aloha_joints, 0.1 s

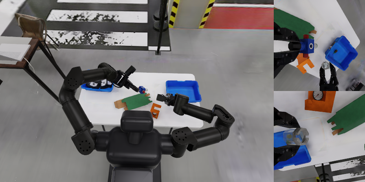R joints -74 -72 89 -137 -30 65 8, 453 -252 174, 56 8 -82, 82 -21 54, 44. L joints -125 32 -129 -99 124 36 -9, 465 6 285, 9 -56 -82, -77 -57 30, 25. Camera -150 -28 1323, 50 3 -86, 5 -100 -1
[-2.179, 0.558, -2.245, -1.723, 2.160, 0.629, -0.166, 0.24, -1.285, -1.249, 1.557, -2.385, -0.531, 1.135, 0.146, 0.42]

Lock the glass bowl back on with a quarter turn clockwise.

[-2.195, 0.557, -2.236, -1.747, 2.232, 0.627, -0.083, 0.00, -1.233, -1.221, 1.531, -2.370, -0.542, 1.064, 0.022, 0.00]
